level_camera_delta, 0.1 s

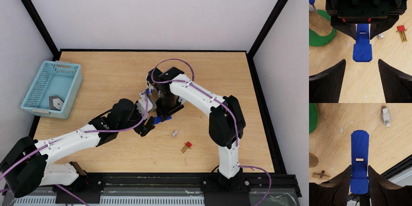R 42 842 414, 7 100 -2, 53 -6 -84, 28. L -13 819 382, 73 51 45, 55 -5 -84, 57. Camera 963, 1 87 50, 100 -1 0

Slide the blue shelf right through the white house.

R499499499500499500472 L510498507502501497499
